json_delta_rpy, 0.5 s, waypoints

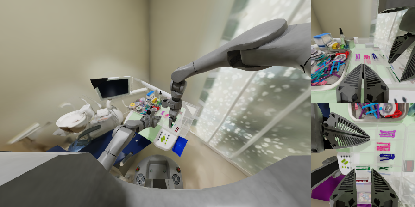R 249 -104 37, 0 -1 -100, 83 -56 1, 61. L 323 -8 34, 72 -52 -47, -58 -81 1, 2. Base. Camera -222 25 586, 81 1 -59, 1 -100 0

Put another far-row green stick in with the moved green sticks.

{"right": {"position": {"x": 15.3, "y": -5.1, "z": 28.0}, "rotation": {"roll": 3.7, "pitch": 4.4, "yaw": -0.4}, "grip": 0.39}, "left": {"position": {"x": 0.1, "y": 0.0, "z": 0.2}, "rotation": {"roll": 0.1, "pitch": 0.0, "yaw": 0.0}, "grip": 0.00}, "base": {"forward": -0.2, "left": 0.1, "turn_left": 0.0}}
